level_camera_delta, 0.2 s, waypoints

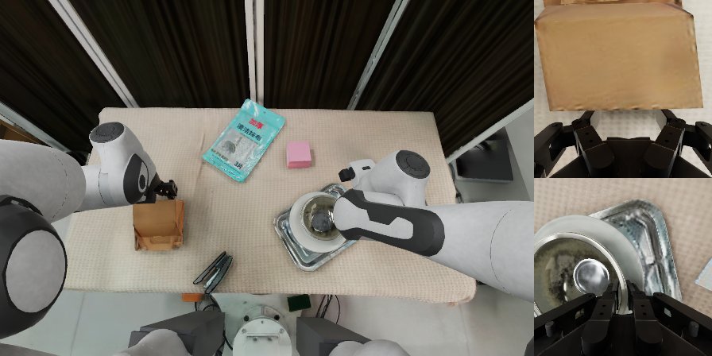R 230 821 213, -16 99 -4, 95 17 25, 8. L -328 852 266, 1 99 -14, -100 1 -4, 70. Camera 877, 1 93 37, 100 -1 0

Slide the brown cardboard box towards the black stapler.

R500500500500499501532 L500500500500500500501
